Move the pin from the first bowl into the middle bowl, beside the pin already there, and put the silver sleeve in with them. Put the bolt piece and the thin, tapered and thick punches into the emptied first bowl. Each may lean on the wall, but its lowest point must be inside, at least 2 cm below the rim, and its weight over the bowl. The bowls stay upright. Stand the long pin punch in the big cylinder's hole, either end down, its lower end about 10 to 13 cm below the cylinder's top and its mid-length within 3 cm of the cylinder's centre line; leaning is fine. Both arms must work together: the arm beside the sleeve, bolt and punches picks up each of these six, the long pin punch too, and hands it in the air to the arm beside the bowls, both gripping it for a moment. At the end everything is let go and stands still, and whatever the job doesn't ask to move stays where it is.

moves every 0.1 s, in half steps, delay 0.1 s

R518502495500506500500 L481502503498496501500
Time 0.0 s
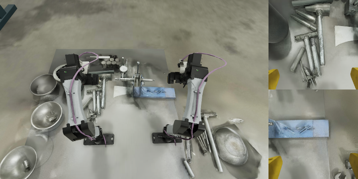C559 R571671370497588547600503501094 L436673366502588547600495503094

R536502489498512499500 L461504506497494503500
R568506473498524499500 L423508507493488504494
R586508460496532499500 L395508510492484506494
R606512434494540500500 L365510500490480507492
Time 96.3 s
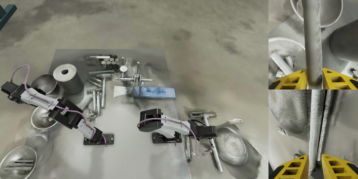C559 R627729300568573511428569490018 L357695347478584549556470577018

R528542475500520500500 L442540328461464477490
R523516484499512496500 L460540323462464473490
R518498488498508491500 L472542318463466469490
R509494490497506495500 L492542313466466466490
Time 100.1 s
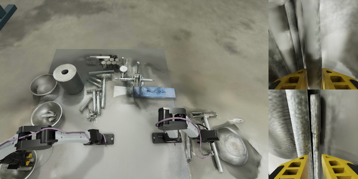C559 R634740295566575503425566499018 L348740263507600505498496600018

R501504504 L490494499497498510514
R499504504 L490494499497498510512
R498504501 L492494498497498510510
L494494498498498508500
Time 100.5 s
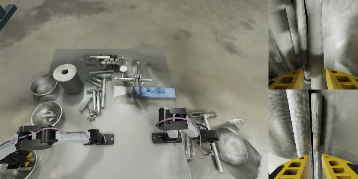C559 R634741295566575504425566498018 L348740263505600504498496600029

L496494499498498506500
L494494498
L496494499
L498496499
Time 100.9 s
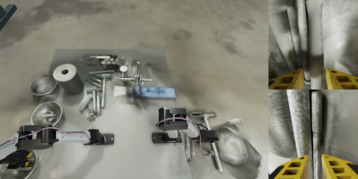C559 R634741295566575505425567498018 L347740263503600504498496600029

hold
L504498501
L506498502
L506498502
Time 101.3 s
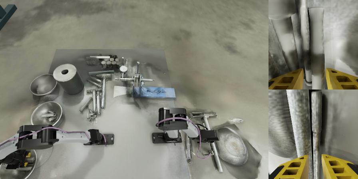C559 R634741295566575505425566498018 L346739263501600503497497600029

L506500502
L506500502
L506500502
L506500502
L506500502
L504500501
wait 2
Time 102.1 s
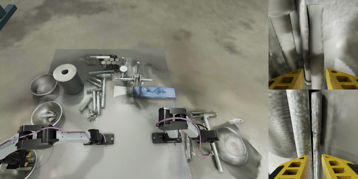C559 R634741295566575505425566498018 L347739263502600503497497600029

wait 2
R501504502
R501508502
R506510502
R510508501
R515504500
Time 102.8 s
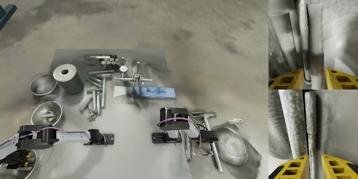C559 R634743295565576505424565498018 L347739263502600504497497600029

R516502500
R514506502
R512508501
R508508502
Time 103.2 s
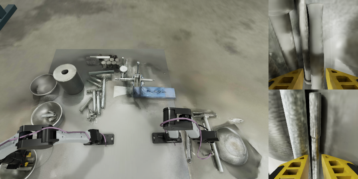C559 R636743295567574505426567498017 L347739263502600504497497600029

R502508501
R500508500499502502483
R500508500499502502483
R500506500499502502490
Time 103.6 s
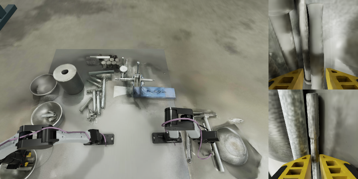C559 R636743295567574505426567498012 L347739263502600504497497600029

R498506501499502502490
R498506501499502502490
R496506501
R484502500
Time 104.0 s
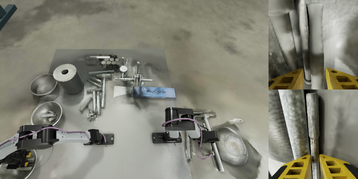C559 R637743295568574504426568498012 L347739263502600504497497600029

R471498498
R461496499
R457492498
R473492501
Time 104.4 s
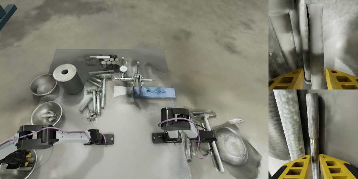C559 R632743295567574504426567498012 L347739263502600503497497600029

R488494499
R499494498
R503492497
R503492497
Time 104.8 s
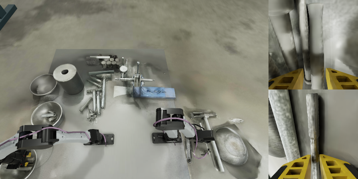C559 R630743296566575504425566498012 L347739263502600503497497600029

R503492497
R502492499
R502492499
R504492499
R506492500
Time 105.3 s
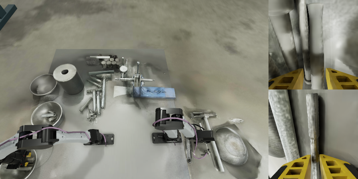C559 R629743295566575504425566498012 L347739263502600503497497600029

R508492502
R508492502
R508492502
R508492502
R506494502
R506494500
R506494500
R506494500
R506494500
R506494500
R504494499
R502496499
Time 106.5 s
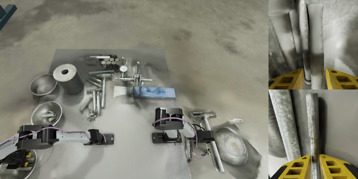C559 R630742295566575504425566498012 L347739263502600503497497600029

hold
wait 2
R500488500 L500478500
R500476500 L500458500
R499446502 L497418503
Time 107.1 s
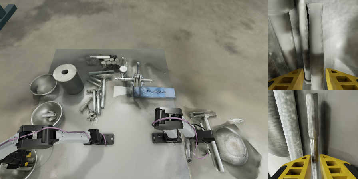C559 R631740295568573503427568498012 L347738263503600504497496600029

R495430505501498504490 L496384507499502504500
R486418534500482506490 L495376548504510507500
R477420560497466510490 L500384589510516509500
R460446611495438509490 L502410640518526511500
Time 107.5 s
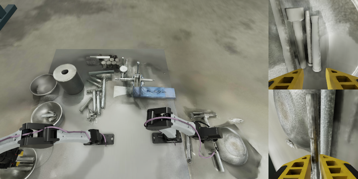C559 R635724296574568505433574494012 L344723265497600502500498600029

R449468644493418504490 L500432668525530515500
R432488662490404499490 L507446681530532519505
R424490661490400493490 L515454683532532519505
R415480655492400483490 L521456678536534520500
